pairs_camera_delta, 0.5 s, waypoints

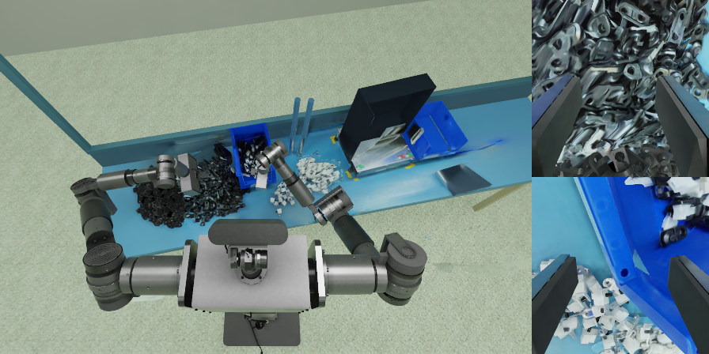R -10 -2 1323, 0 18 98, 13 -97 18, 44. L -282 22 1255, 18 26 95, 19 94 -29, 35. Camera 1332, -1 -45 -89

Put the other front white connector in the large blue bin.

R: position x=+45 y=+76 z=-22 rotation rx=-8.7 ry=+12.2 rz=+36.2 grip=-1 | L: position x=-2 y=-1 z=+0 rotation rx=+0.3 ry=-0.4 rz=+0.0 grip=+1
